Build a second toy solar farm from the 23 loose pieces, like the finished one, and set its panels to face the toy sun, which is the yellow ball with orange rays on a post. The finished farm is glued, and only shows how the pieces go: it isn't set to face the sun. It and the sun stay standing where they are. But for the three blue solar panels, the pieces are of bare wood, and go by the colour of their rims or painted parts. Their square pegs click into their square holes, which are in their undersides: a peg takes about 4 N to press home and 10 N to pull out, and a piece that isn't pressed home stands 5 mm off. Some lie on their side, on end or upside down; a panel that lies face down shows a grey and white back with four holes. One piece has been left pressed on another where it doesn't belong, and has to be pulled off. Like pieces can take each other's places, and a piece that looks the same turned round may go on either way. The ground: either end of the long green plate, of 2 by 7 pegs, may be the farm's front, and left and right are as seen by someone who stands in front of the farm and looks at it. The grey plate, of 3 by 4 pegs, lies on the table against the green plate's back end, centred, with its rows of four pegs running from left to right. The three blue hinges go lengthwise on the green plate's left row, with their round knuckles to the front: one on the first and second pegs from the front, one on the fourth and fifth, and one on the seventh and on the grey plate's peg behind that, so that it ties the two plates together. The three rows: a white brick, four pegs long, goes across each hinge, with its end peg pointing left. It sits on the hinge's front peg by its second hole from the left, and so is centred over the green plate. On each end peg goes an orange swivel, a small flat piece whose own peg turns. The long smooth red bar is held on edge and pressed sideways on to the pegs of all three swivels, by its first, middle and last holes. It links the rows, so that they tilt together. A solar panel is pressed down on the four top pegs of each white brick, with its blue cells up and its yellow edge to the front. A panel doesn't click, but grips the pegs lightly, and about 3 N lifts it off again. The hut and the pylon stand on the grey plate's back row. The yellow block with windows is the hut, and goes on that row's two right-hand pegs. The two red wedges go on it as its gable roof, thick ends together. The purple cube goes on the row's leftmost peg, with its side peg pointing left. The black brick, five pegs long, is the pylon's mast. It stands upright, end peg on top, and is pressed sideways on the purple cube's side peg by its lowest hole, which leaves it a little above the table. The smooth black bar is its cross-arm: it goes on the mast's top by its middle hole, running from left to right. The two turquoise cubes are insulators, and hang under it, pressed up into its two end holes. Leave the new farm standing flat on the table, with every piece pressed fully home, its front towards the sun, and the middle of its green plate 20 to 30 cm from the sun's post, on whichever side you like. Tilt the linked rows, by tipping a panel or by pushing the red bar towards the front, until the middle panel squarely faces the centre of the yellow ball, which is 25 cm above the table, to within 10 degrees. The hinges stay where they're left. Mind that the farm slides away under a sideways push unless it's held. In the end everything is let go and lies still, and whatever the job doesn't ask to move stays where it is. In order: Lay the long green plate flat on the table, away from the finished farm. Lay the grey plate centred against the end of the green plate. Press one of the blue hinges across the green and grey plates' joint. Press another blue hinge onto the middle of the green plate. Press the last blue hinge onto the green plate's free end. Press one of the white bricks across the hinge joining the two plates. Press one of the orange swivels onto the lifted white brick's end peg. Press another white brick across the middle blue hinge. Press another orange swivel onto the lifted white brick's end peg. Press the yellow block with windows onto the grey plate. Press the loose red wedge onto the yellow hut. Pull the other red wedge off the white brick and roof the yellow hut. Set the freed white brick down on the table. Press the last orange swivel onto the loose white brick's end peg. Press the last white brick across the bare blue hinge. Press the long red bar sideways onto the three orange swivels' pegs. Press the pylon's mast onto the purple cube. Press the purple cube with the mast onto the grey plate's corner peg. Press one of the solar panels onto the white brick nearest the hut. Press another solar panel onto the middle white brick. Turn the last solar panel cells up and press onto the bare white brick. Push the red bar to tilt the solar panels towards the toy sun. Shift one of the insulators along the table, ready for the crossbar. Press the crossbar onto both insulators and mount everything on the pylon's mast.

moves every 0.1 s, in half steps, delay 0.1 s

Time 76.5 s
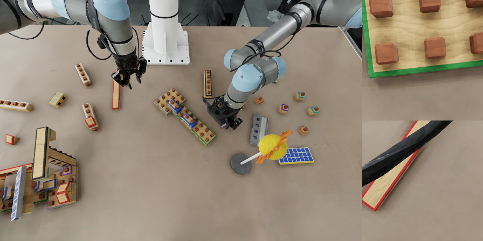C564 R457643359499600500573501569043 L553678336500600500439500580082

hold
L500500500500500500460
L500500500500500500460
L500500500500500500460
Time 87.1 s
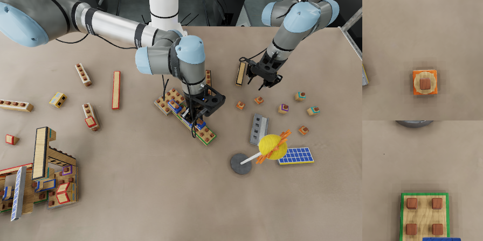C564 R522656325517597480427499432032 L587651368500600500420500560050

R563516437
R558544439
R547564449
R530566466
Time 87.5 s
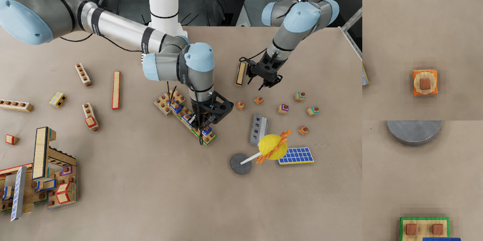C564 R528657319517597480427499432032 L587651368500600500420500560050

R517560481
R509542491
R505528497
R505516502
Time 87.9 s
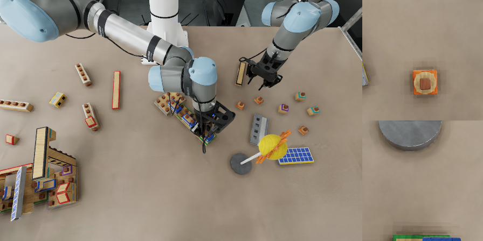C564 R531664315517596480427499432032 L587651368500600500420500560050

R504510505
R504504505
R504502505
R503502505
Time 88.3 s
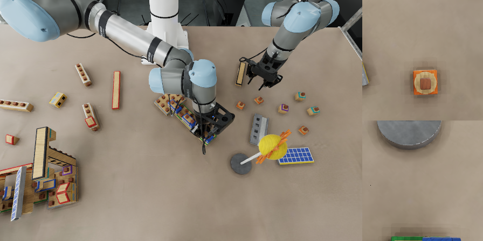C564 R531666315517596480427499432032 L587651368500600500420500560050

R502502504
hold
hold
hold
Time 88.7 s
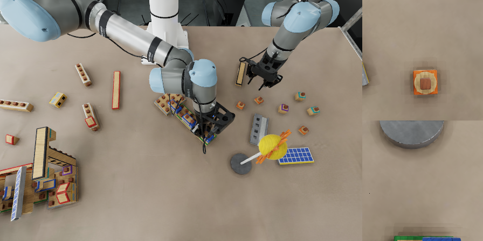C564 R531666315518596481427500432032 L587651368500600500420500560050

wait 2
R499504498
R499504498
R499506498
R499506498
R499504498
R500504500
R500504500
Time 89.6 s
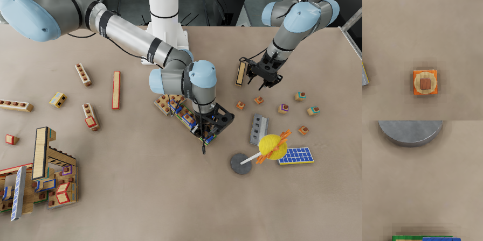C564 R531667315518597481427499432032 L587651368500600500420500560050

R500504500
R500506500
R500506500
R500508500
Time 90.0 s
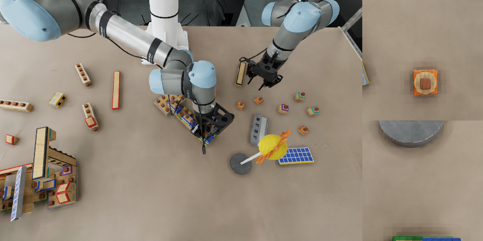C564 R531667315518596480427500432032 L587651368500600500420500560050

R502506499
R502504499
hold
hold
